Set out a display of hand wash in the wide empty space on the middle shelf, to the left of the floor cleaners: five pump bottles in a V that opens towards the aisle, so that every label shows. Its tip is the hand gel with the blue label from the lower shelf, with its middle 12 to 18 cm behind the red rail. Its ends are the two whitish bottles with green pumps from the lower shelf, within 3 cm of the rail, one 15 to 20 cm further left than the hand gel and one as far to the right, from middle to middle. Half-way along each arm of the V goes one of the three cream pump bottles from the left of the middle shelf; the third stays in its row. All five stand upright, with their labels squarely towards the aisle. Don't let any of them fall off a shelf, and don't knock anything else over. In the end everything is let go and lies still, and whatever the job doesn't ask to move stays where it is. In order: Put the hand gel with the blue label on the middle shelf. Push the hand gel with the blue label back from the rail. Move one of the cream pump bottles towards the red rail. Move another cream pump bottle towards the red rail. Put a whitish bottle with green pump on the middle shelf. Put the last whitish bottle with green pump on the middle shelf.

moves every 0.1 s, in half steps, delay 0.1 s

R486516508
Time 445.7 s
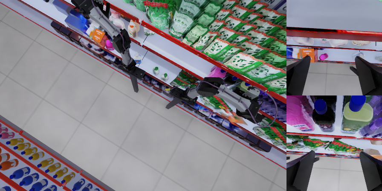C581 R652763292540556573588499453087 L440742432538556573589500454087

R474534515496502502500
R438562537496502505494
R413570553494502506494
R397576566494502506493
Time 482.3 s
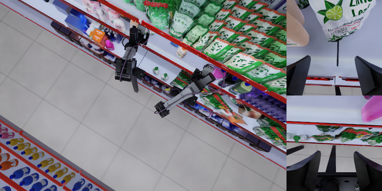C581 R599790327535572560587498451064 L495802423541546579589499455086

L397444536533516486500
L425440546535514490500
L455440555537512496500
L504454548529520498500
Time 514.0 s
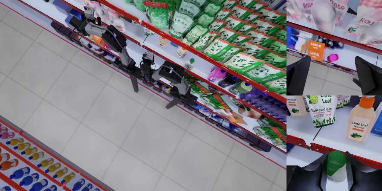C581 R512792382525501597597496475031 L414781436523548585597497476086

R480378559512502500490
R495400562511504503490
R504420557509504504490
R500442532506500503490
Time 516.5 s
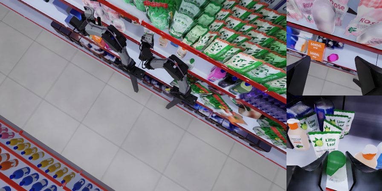C581 R514773405530492595595495469031 L414781436522548585597497476086

R497576536486496487490
R496576534483498489490
R500580530476498493490
R501584527470500496490
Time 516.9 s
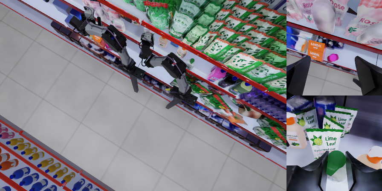C581 R514777409529495596595491471031 L414781436522548585597497476086

R504584520467500498490
R506578515466500501490
R509566509471500502490
R511552503476502502490
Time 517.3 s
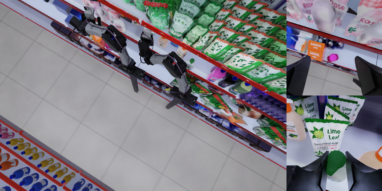C581 R513785412527508596596487474031 L414781436522548585597497476086

R512534500485504502490
R512516500492506502490
R513510499495506503490
R513508499496506500490
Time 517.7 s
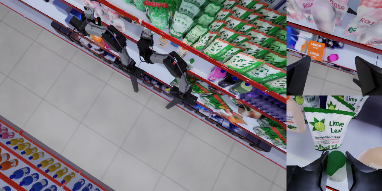C581 R513788412526513596596487476031 L414781436522548585597497476086

R513508499496506500490
R512508498497506499490
R512508498
R510508497
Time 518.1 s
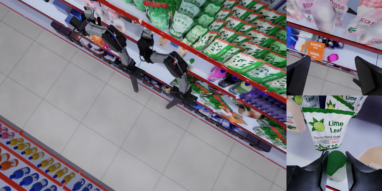C581 R513788412526515595596488475031 L414781436522548585597497476086

R510508497
R510508497
R508506498
R508506498
R508506498
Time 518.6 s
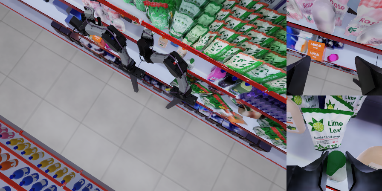C581 R513788412527515595596488475031 L414781436522548585597497476086

R505506497
R504506498
R504506498
R502506499
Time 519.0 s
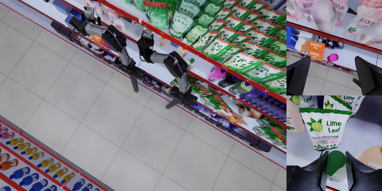C581 R514788412528514595596488473031 L414781436522548585597497476086

R502506499
R502506499
R502506499
R502506499
R502506499
R502506499
R502506499
R502506499
R502506499499500498536
R502506499499500498536
R500506500499500498527
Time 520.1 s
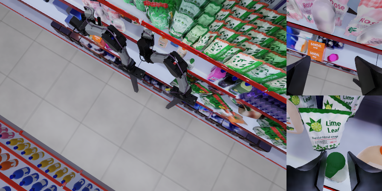C581 R515788412529514595595487473065 L414781436522548585597497476086

R496506497
R495504498
R495504498
R495504498
R494498485503500501500
R492490473507502501500
R486488450508500502510
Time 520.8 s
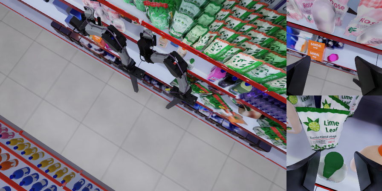C581 R516790411531515594595485471066 L414781436522548585597497476086

R473478430508498507510
R476476406499488519506
R486478389490482528500
R500462402489482529500
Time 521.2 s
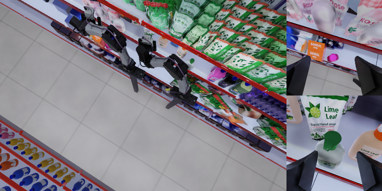C581 R514790398526516595596486476076 L414781436522548585597497476086

R500452422490482528500
R493472454492486518500
R490496474492488511500
R488510486493492504500
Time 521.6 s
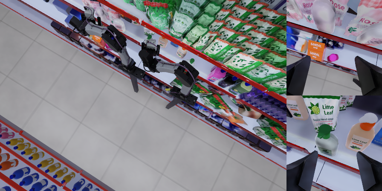C581 R516782389520520596598496480076 L414781436522548585597497476086

R487510489495492503500
R484504493497492506500
R484500493498492505500
R487500493498494505500
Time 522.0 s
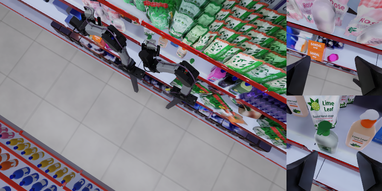C581 R516784389519522596598495482076 L414781436522548585597497476086

R491496496
R495494498
R497492499
R500490500
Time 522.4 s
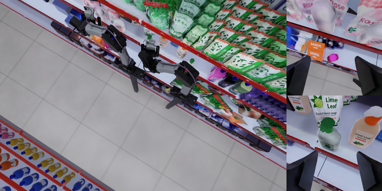C581 R515785388517523596599496484076 L414781436522548585597497476086

R500492500
R500496500
hold
hold
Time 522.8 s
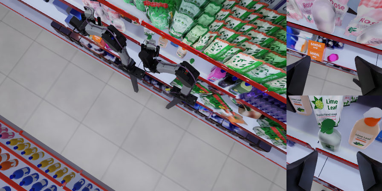C581 R514784388516523596599497484076 L414781436522548585597497476086

hold
hold
hold
hold
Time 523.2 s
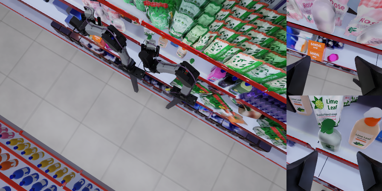C581 R514784388516523596599497484076 L414781436522548585597497476086

hold
hold
hold
hold
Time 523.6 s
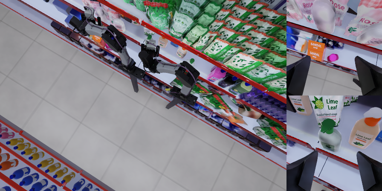C581 R514784388516523596599497484076 L414781436522548585597497476086

hold
hold
hold
hold
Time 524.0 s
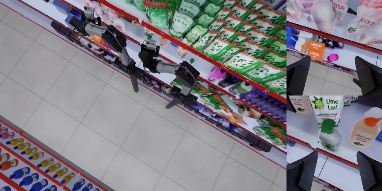C581 R514784388516523596599497484076 L414781436522548585597497476086

done
